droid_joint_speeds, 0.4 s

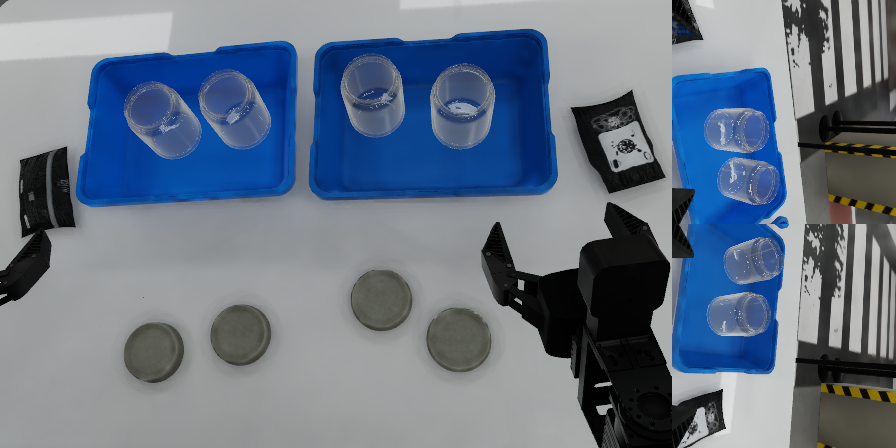R joints 48 -21 -22 -147 -29 37 2, 357 -292 236, 87 15 -47, 17 -99 -1, 100. L joints 50 30 19 -142 32 28 3, 361 286 235, 87 -16 -47, -18 -98 -1, 100. Camera 148 -190 841, 30 17 -94, 3 -99 -16

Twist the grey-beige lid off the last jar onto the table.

[0.01, -0.03, 0.00, 0.01, -0.02, -0.02, -0.02, 0.00, 0.00, 0.00, 0.00, 0.00, 0.00, 0.00, 0.00, 0.00]
